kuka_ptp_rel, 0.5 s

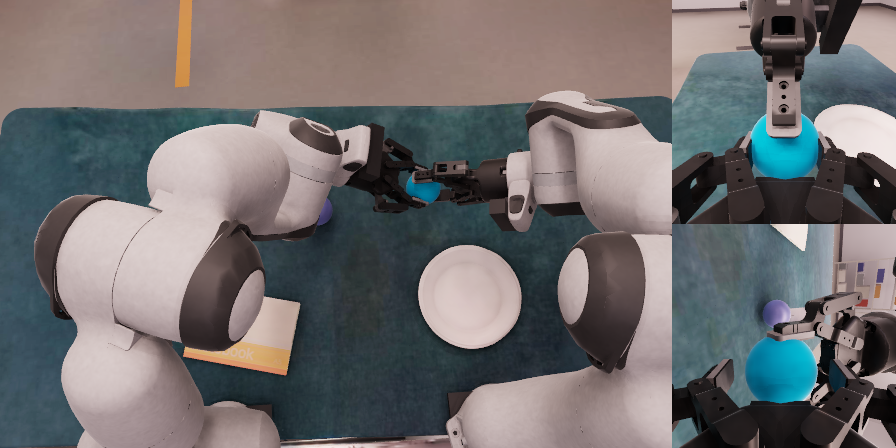R joints -5 5 -6 -149 75 114 74, 419 -141 153, 15 87 -47, 8 47 88, 85. L joints -2 18 -24 -132 -82 127 98, 419 -132 153, -16 -87 -46, -98 18 0, 50. Camera 29 45 1151, 31 -2 -95, -6 -100 0

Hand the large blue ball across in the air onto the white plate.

R: PTP_REL {A1 0.14, A2 -0.16, A3 -0.10, A4 -0.21, A5 0.38, A6 0.22, A7 0.01}
R: GRIP(45.0)
L: GRIP(9.4)
